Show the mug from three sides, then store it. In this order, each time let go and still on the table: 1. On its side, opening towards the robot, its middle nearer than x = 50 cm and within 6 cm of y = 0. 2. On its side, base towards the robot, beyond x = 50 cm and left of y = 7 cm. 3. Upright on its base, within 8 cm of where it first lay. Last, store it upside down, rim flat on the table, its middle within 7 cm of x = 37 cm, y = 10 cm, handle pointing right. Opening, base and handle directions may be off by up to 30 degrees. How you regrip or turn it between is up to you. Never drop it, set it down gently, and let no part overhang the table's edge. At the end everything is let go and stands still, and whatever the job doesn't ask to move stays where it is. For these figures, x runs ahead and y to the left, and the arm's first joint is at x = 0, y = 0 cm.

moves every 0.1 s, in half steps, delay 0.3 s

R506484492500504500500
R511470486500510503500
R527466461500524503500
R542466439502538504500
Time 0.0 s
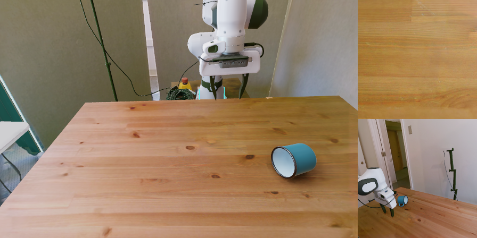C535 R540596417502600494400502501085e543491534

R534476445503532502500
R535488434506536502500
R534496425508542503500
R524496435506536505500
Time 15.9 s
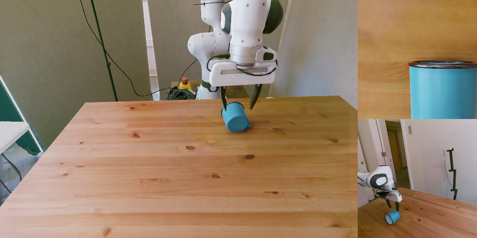C535 R546598401500600499600500502084e539491514

R503490512
R502490511
R501492508
R501498506
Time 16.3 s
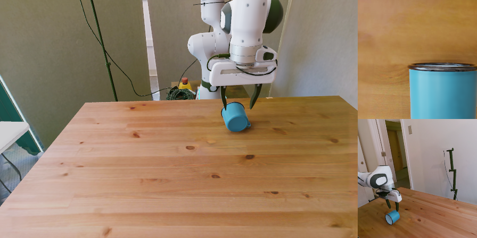C535 R546598402500600500600500502084e538491514

R502502504
R500506503
R502506501
hold
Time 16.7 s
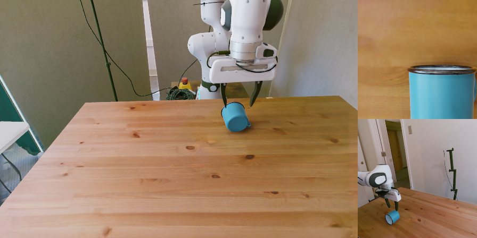C535 R546596403500600500600500502084e538490516

hold
hold
R500500497
R498500496
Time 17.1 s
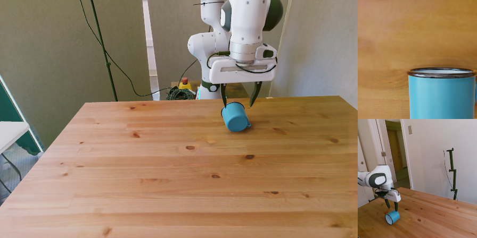C535 R546597404500600501600500502084e538490516

R498500496
R498500496
R499520494
R501540496
R500558497
R500564497
R499560494
R498552493
R499542492
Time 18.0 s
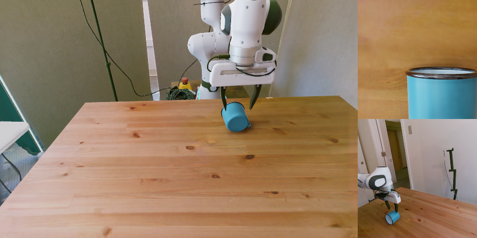C535 R547601404500600499600500502084e538490515

R499532492
R498528493
R498526493
R498528493
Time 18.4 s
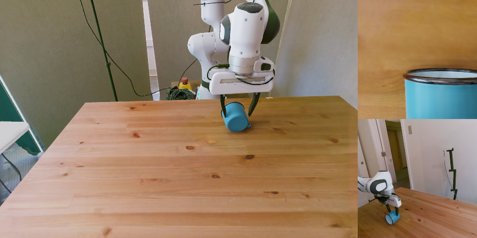C535 R547607404500600500600500502084e539491512

R498528493
R498526493
R498522493
R498516493
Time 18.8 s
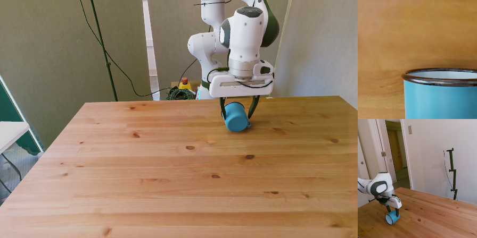C535 R547610404500600499600500502084e539491511

R498512493
R498510493
R498510493
R498510493
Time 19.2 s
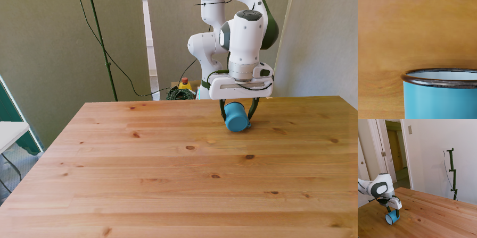C535 R547612404500600500600500502084e539491510

R498508493
R498504493
R496500495
R496496495
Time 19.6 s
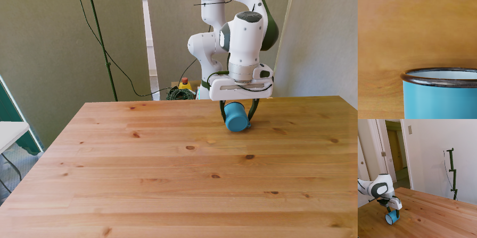C535 R547613404500600500600500502084e539491509

R498494496
R498496499
hold
hold
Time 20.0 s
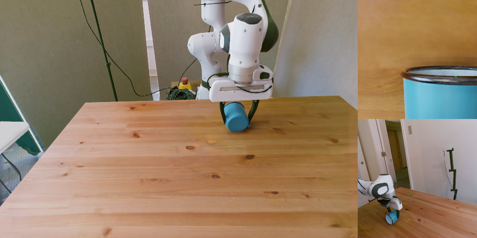C535 R547613403500600500600500502084e539491508

hold
R500500503502498501492
R500500503502498501492
R500500503502498501485
R500500503502498501492
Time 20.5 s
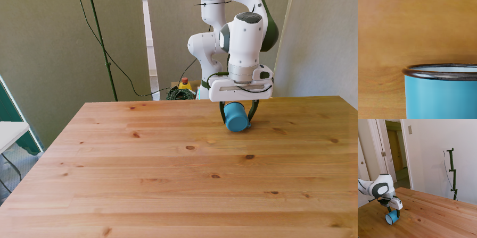C535 R547613403500600499600500502083e539491508

R500500503502498501492
R507482500502504501492
R517462498502510501490
R542452487500522500490
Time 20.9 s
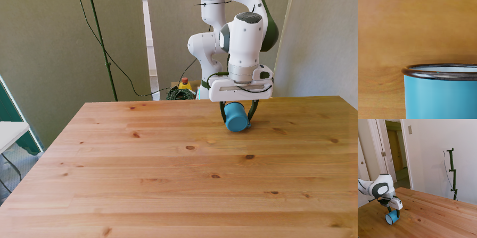C535 R546613403500600500600500502081e539491508

R568448476497532500490
R578452476497534500490
R589464475498536499490
R592478472498540499490
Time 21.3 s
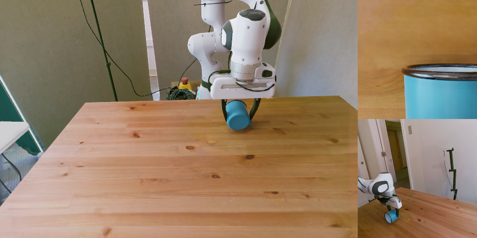C535 R549610402500600501600501496081e540491508

R582488472498536499490
R575494471498540499490
R565496474498546499490
R546494479498536499490
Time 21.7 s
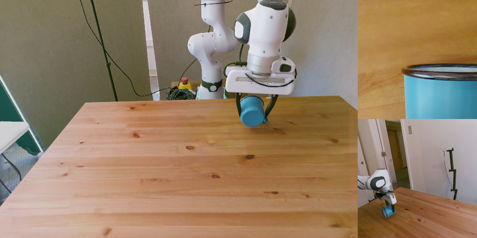C535 R560605399499600500598501479081e541492507

R528492486498556499490
R514490491498578499490
R508490493498608499490
R506488495498630499490
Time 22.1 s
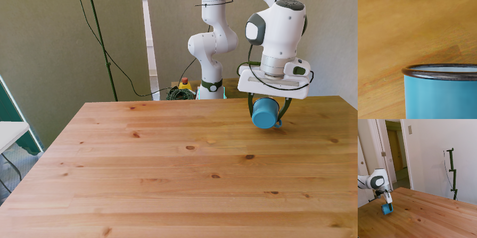C535 R569606396499600500591501460081e543492503

R508488496498644499490
R508490496498650499490
R508490496498652499490
R506490495498654499490
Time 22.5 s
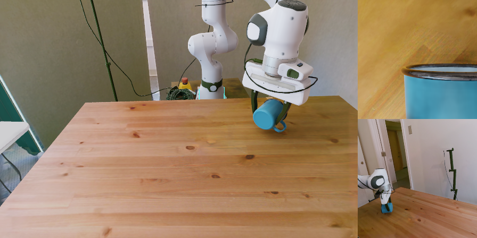C535 R569606396499600501558501419081e543493502

R506490495497654500490
R505490494497654500490
R505490494497654500490
R505490494497656500490
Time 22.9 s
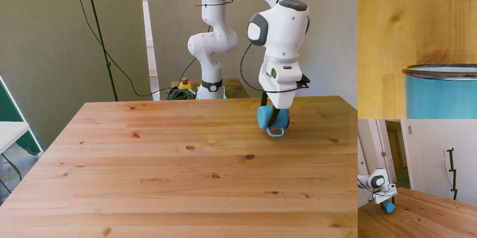C535 R569606396499600501486501401081e543493502

R505490494497642500490
R505490494497630500490
R504504495497600500490
R504514495497574500490
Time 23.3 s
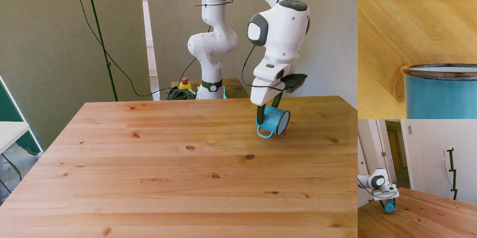C535 R570606396499600502421500439081e543493501

R504520495497552500490
R502524494496534499490
R502522491496520499490
R502520491494512498490
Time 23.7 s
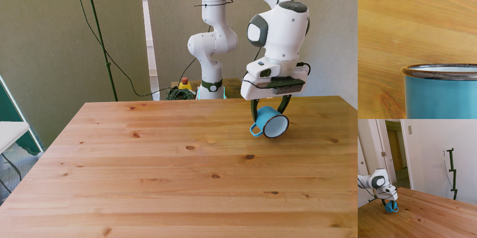C535 R570607396499600503401500485081e543493501

R503518492493510500490
R503516492493508500490
R504514495493506500490
R502508497493504500490
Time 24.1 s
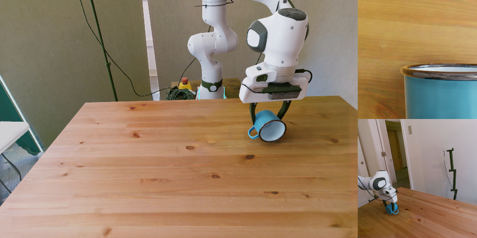C535 R570611396500600504400500495081e544494498

R502504497493502500490
R502504497493502500490
R502504497493502500490
R501504498493502500490
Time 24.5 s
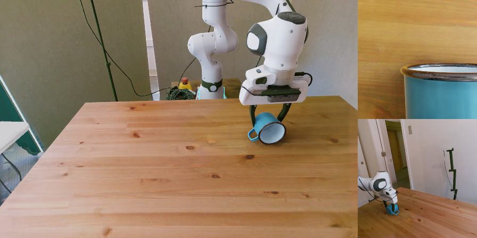C535 R570613396500600504400500497081e544494497

R501504498493502500490
hold
hold
R499502504
R499502504
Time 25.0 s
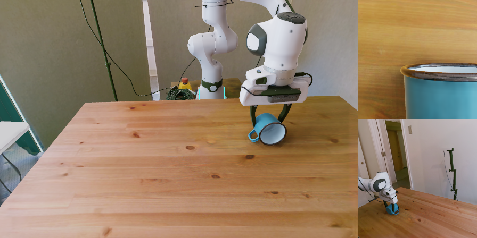C535 R570613395500600502400500498081e544494497

R499502504
R499502504
R499502504
R499502504
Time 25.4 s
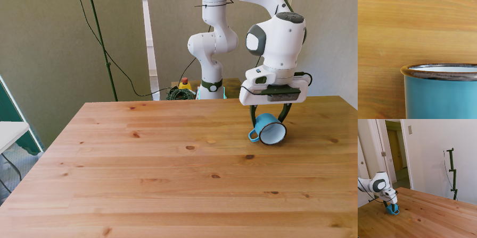C535 R570613395500600500400500498081e544494498

R499502504
R500500503503500500514
R499500502503500500505
R499476502
R501448496
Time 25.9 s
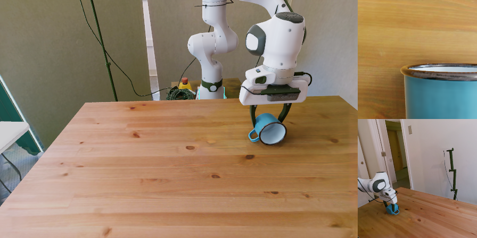C535 R570613395500600500400500498081e544494498

R502404491506500499500
R502368487510498500500
R504374478526498499500
R506398469538498499500
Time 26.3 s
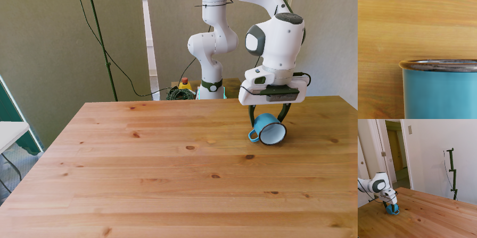C535 R570612396500600501400500498084e544494499

R510438460550498497500
R514472448556498495500
R519498439560498493500
R520510434560498490500
